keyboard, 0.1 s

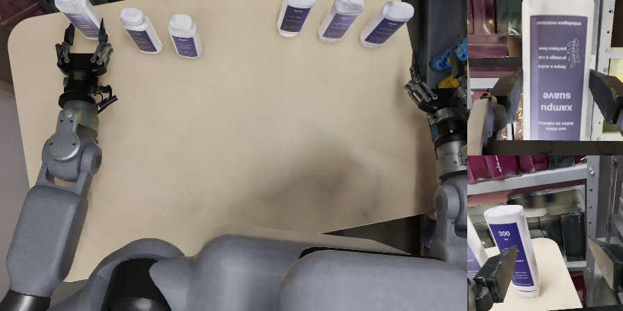R 393 866 263, -7 23 97, 100 4 6, 73. L -298 917 343, 0 27 96, -100 0 -1, 58. Camera 1045, 0 100 7, 100 0 0

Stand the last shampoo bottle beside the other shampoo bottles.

L> d1 f11 x41
